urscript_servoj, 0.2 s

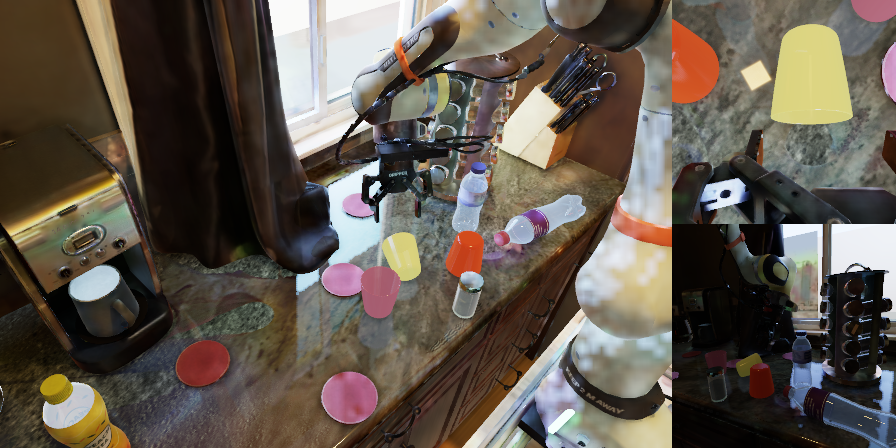R joints -16 18 4 -122 7 119 16, 461 -60 92, -34 22 -91, 53 85 0, 88. Camera -7 548 749, 55 -50 -66, -67 -74 0
servoj([-0.2748, 0.3064, 0.0756, -2.1362, 0.1283, 2.0693, 0.2769])
rq_move(1)

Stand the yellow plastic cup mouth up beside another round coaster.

servoj([-0.2733, 0.3053, 0.0754, -2.1482, 0.1271, 2.0822, 0.2797])
